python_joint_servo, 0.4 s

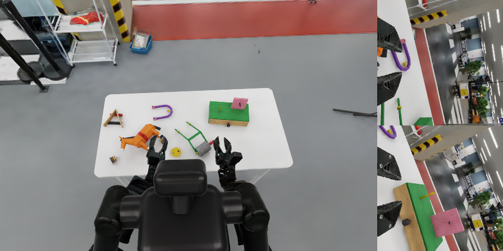R joints 35 -10 4 -129 -28 6 -13, 420 -217 157, 98 0 -22, -8 -94 -35, 36. L joints 28 18 -20 -134 -3 20 16, 426 122 178, 97 -13 -19, -16 -97 -16, 34. Camera -96 -15 1280, 47 -2 -88, -3 -100 0
right.servo_j([0.614, -0.170, 0.077, -2.259, -0.481, 0.111, -0.234])
right.gripper.move(0.036)
left.servo_j([0.490, 0.312, -0.352, -2.339, -0.057, 0.346, 0.278])
left.gripper.move(0.034)

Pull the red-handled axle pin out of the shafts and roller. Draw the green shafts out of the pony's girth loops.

right.servo_j([0.575, -0.178, 0.140, -2.274, -0.643, 0.150, -0.425])
right.gripper.move(0.034)
left.servo_j([0.347, 0.363, -0.449, -2.401, -0.076, 0.641, 0.192])
